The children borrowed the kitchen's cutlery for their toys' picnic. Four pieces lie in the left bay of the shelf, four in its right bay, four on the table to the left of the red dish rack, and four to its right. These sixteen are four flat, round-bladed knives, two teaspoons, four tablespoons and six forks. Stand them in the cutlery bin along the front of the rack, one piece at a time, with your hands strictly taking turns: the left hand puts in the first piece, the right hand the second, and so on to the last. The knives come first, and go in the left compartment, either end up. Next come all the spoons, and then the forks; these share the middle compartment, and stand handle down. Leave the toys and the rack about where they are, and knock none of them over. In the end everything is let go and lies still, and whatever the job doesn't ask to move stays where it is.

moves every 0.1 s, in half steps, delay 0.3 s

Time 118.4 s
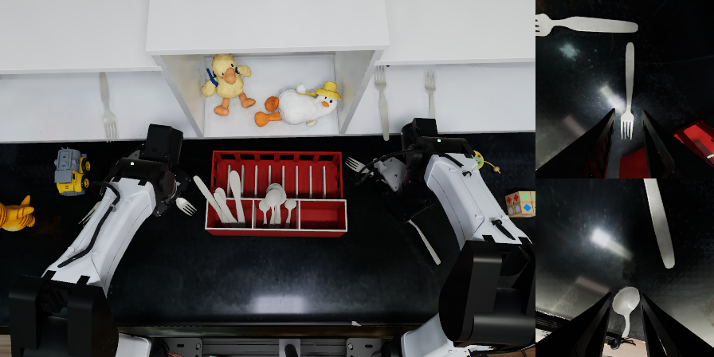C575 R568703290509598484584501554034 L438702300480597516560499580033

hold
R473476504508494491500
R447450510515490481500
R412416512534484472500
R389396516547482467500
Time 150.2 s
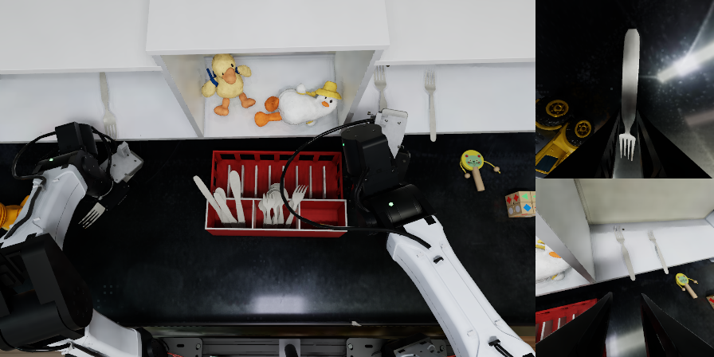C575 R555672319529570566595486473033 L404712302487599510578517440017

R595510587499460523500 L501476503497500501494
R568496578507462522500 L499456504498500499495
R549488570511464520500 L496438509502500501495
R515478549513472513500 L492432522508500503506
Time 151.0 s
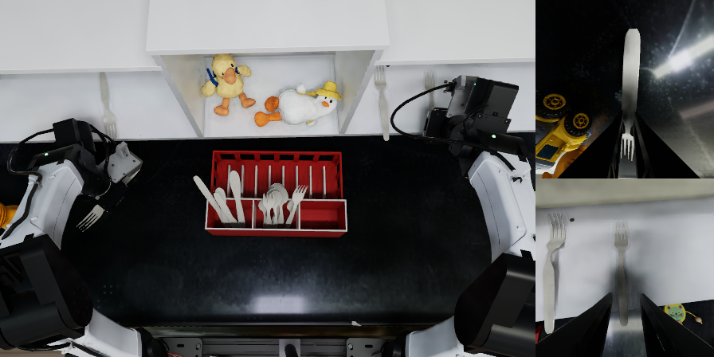C575 R585684336508581559599498490033 L405708300489599504579511440012

R500474514508494503500 L494450523514500505500
R501476513508496503500 L492450522514500505500
R502482508505498503500 L492450522514500505500
R502492504 L495456518512500503500
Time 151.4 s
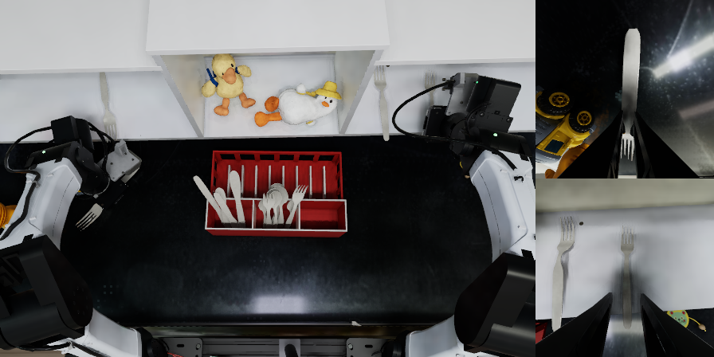C575 R584682337504579561600499494033 L405708300489599504579511440012

R501496503 L497468512508502503500
L498486503
hold
hold
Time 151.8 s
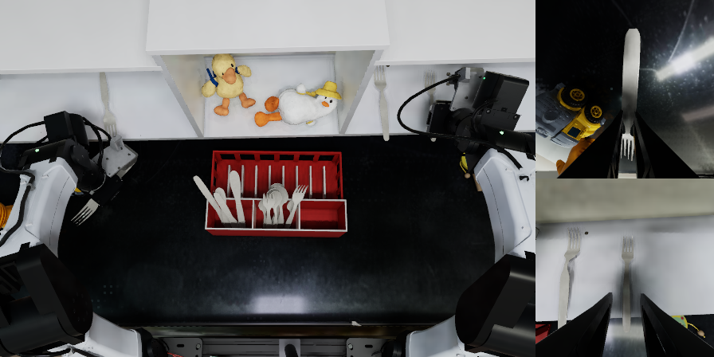C575 R584680339503577563600501495033 L404702303487599510579516440012

hold
L536494498498512499500
L570488497497524498500
L618490501497544498500
L650500504495556497500
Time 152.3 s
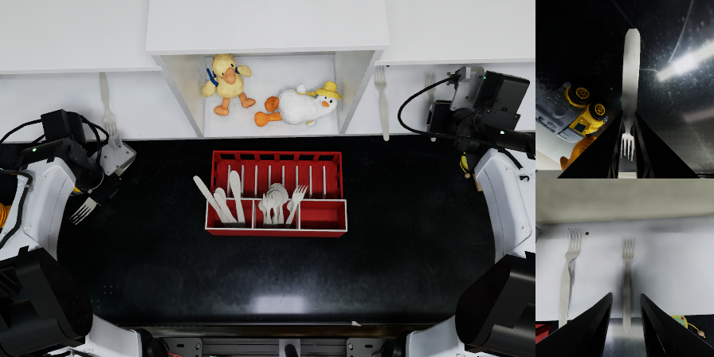C575 R584680339503578563600501495033 L404701302488599509578516440012

L644526506496550499500
L624546507498536499500
L570564500497518498500
L532578493494506498500
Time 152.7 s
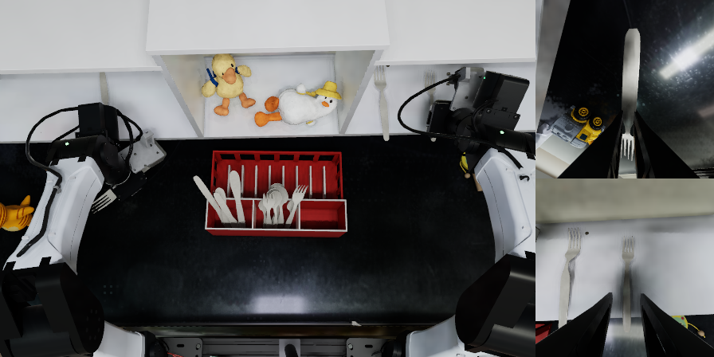C575 R584680339502578563600501495033 L426698306489599513560517422012

L508582481488500499500
L505582475486498500500
L505566475486498500500
L505552479488498499500
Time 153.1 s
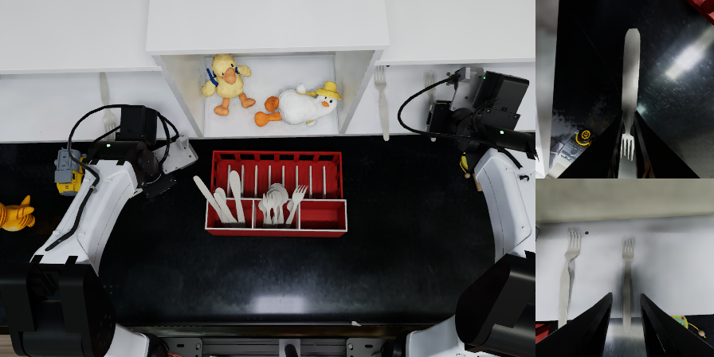C575 R584680339502578563600501495033 L434702309491598519553521418012

L506544480488498499528
L506544480488498499528
L506542480488498499514
L505544479488500499500
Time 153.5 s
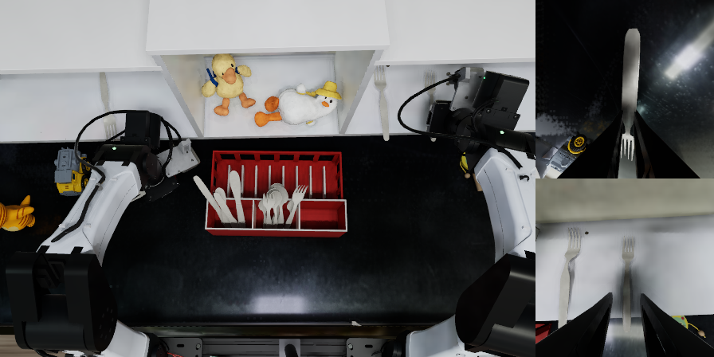C575 R584680339502578563600501495033 L434705308491598518553520418025

L505536482489500498500
L505520489494500498500
L505480496
L502448497
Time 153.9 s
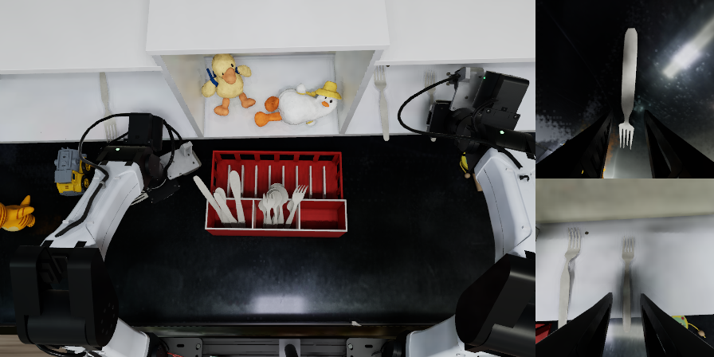C575 R584680339502578563600501495033 L434710306491599514553517417039

L480424498503498485507
L460400512514494469507
L455416513526498448500
L463442504531506434500
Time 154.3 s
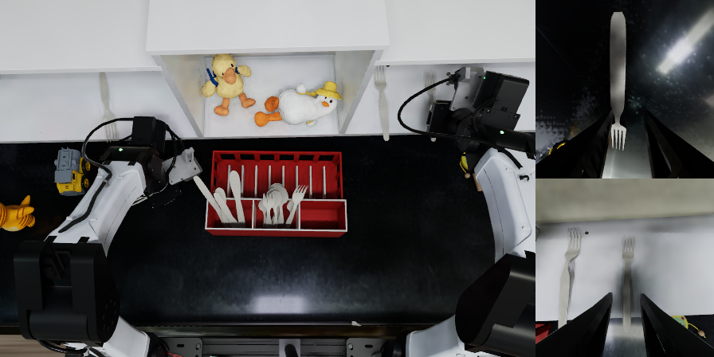C575 R584680339502578563600501495033 L434709302491599506554510416042

L488474489528518434500
L505494482526524440500
L517488492524522458500
L521478505520518475500
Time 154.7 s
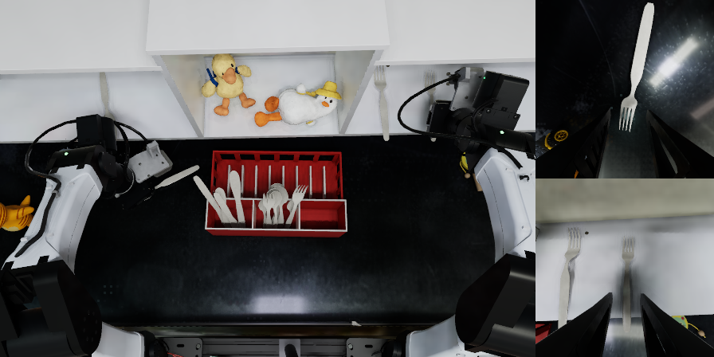C575 R584680339502578563600501495033 L424703301516598515562502421045

L515474510517512485500
L509478508514508490500
L505480506512506494500
L502480504511504495500
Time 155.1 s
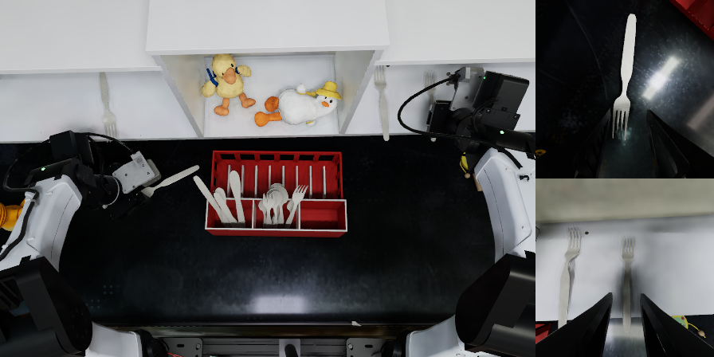C575 R584680339502578563600501495033 L425704299532593518556497417045

L499480504509502497500
L499482504508502498500
L499488504
L499496502
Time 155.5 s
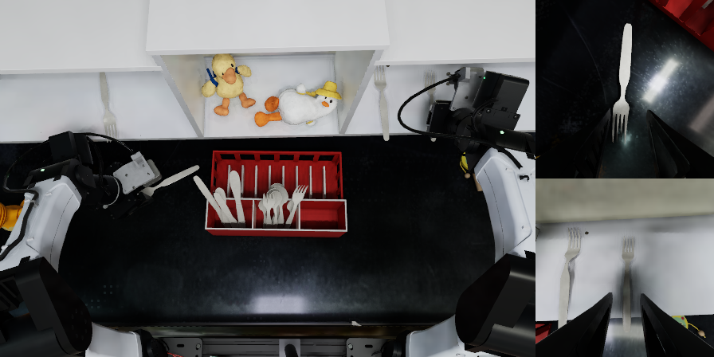C575 R584680339502578563600501495033 L426703299535592521554498416045

hold
hold
hold
hold
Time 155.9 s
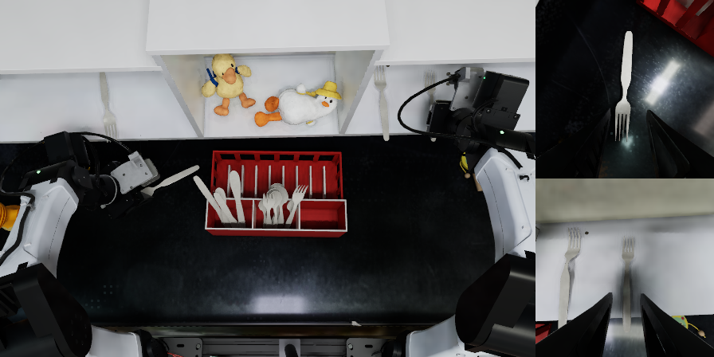C575 R584680339502578563600501495033 L426702300535591523554500416045

L497506505499504502500
L493512510499508502500
L493528510499510502500
L493542507497508501500
L495554504496506499500
L498560496494504498500
L502558489492502497500
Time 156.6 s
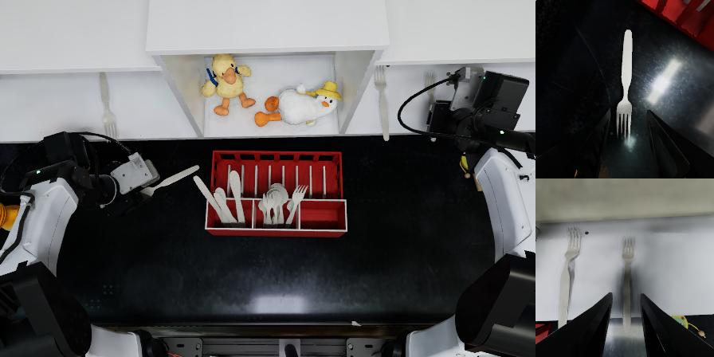C575 R584680339502578563600501495033 L426703301535591523550503414045

L505554486491500496500
L503544488491500496500
L504536491491500496500
L504530491491500496500
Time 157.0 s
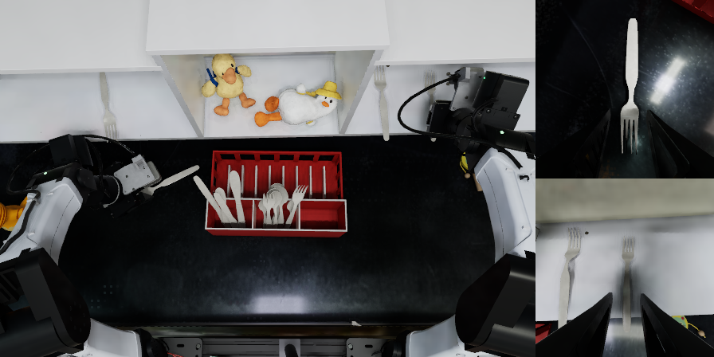C575 R584680339502578563600501495033 L425708302535591524549504413045

L504528491492500497500
L504526491492500497495
L504526491491500496495
L503524492492500497491
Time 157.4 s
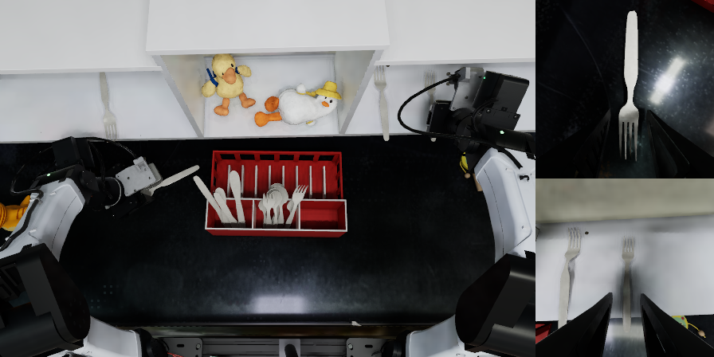C575 R584680339502578563600501495033 L425710301535591524549504413045

L503518495492500497491
L501512496496500499491
L499512497494500501491
L498512496496500502491
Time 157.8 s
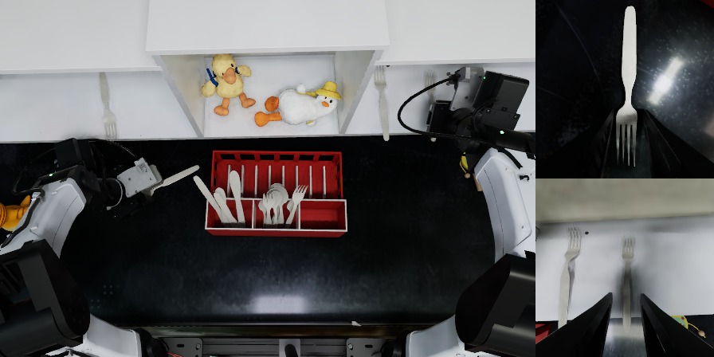C575 R584680339502578563600501495033 L425711301537590523549502413034

L495510497495500504491
L493496500495500504491
L492480504497500505491
L493460507498500506491
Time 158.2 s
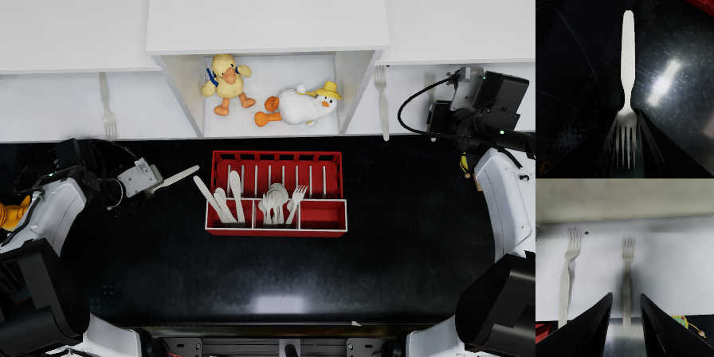C575 R584680339502578563600501495033 L426711301538590523549501413021

L491442513501500506495
L488436521507500507495
L490432525512500508495
L492444522512500508506
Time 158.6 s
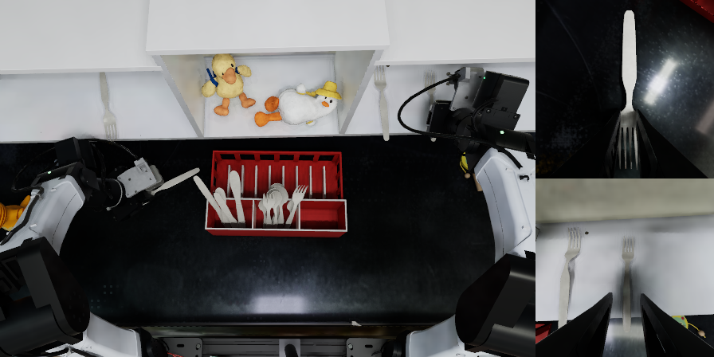C575 R584680339502578563600501495033 L426710299539591517549495413018

L491448520513500506500
L491452520513500506500
L494454520513500506500
L492456522514500507500
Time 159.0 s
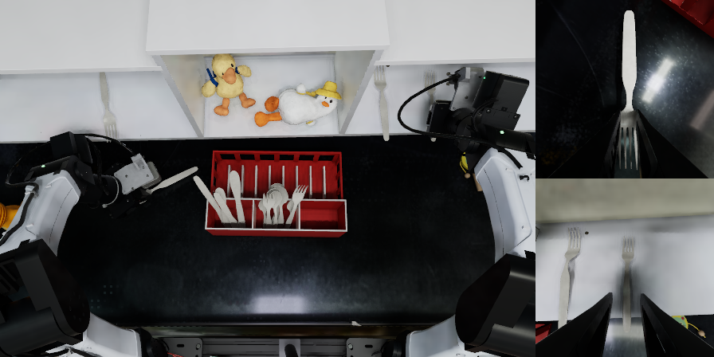C575 R584680339502578563600501495033 L426707299539591516550494413018

L492456522514500507500
L493462517511500505500
L498476511508500503500
L501494503
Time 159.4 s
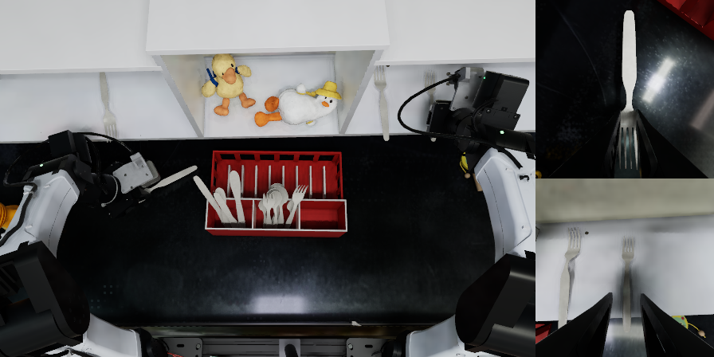C575 R584680339502578563600501495033 L425705301537591519550498413018

hold
hold
hold
hold
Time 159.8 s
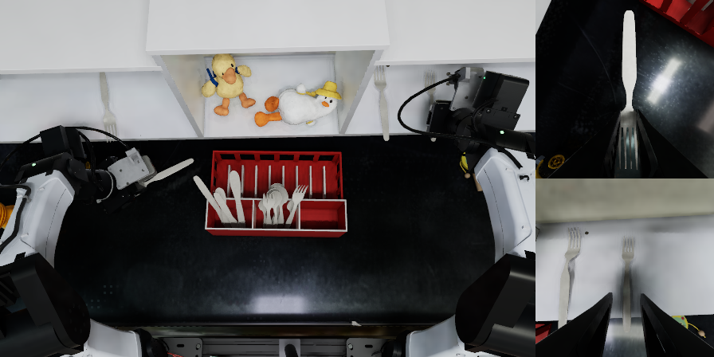C575 R584680339502578563600501495033 L424701302536591522550501413018

L502502497
L502502497
L502502497
L502502497
L502502497
L502502497
L502502497
L502502497
L502502497
L502502497
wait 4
L505466496496506517500
L509432494493514532500
L514380507503518553500
L511344530518520566500
L530338538530522576500
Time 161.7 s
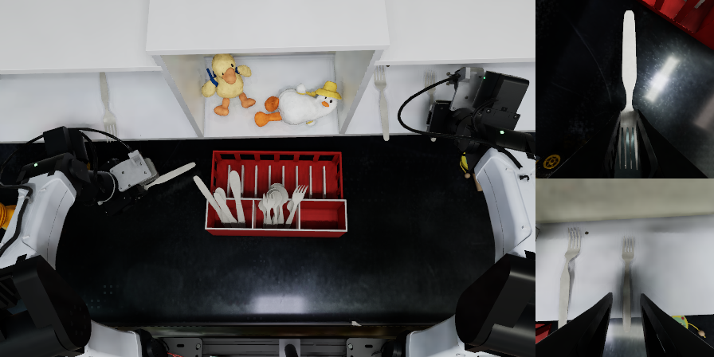C575 R584680339502578563600501495033 L428699298533593513546496411018

L545348543537522581500
L558358535543516568500
L560358529548508554500
L566358509548512533500
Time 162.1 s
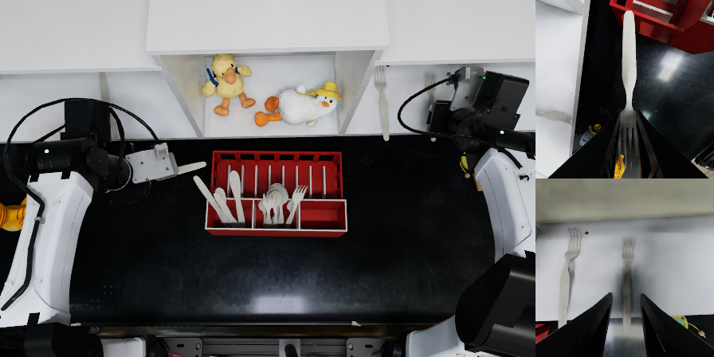C575 R584680339502578563600501495033 L438674301504597522525521405018

L578358496545522519500
L590376467536546515500
L603392452528566519500
L607420443519586535500
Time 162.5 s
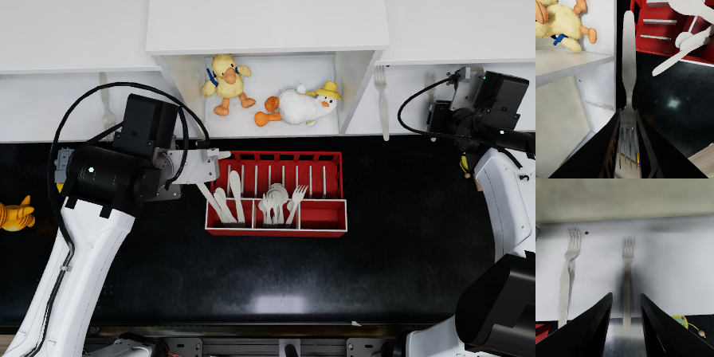C575 R584680339502578563600501495033 L454654301491590543504544410018

L611438445519598547500
L603468459521596565500
L597486472524590577500
L583514496530574594500
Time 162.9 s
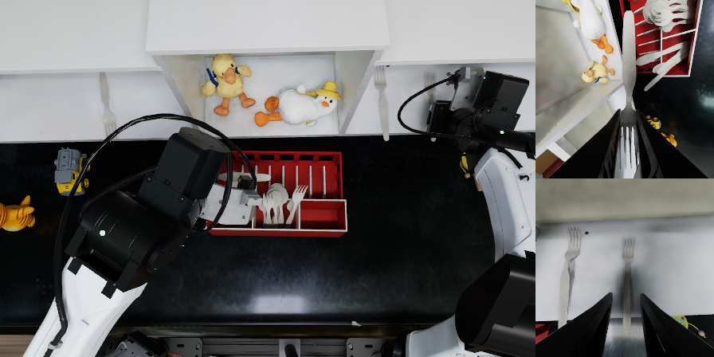C575 R584680339502578563600501495033 L475641289504584554461551423018

L574540519534560606500
L546558539535542604500
L524568546533528600500
L502566540526514576500
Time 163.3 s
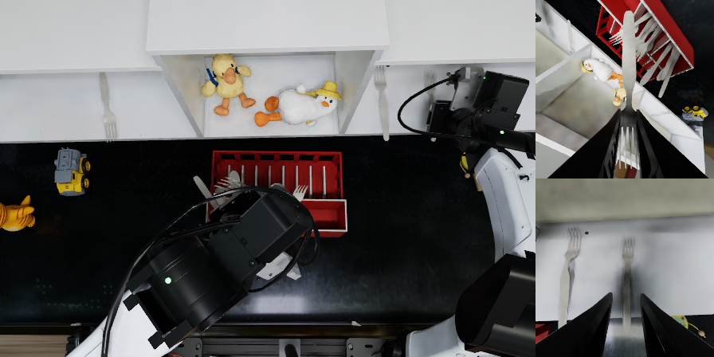C575 R584680339502578563600501495033 L492642282500579562415533459018

L500562532520508555500
L497562522513502533500
L497568515509500523500
L499574512508500517500
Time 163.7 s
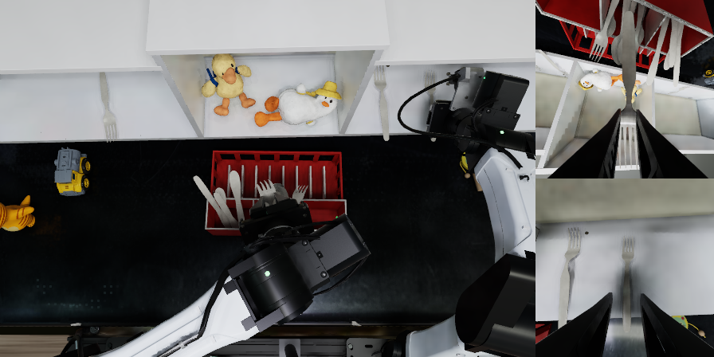C575 R584680339502578563600501495033 L496654285482568571404502473018

L500576507504500515500
L499574504504500515500
L501572506504500512500
L500552507504500512500
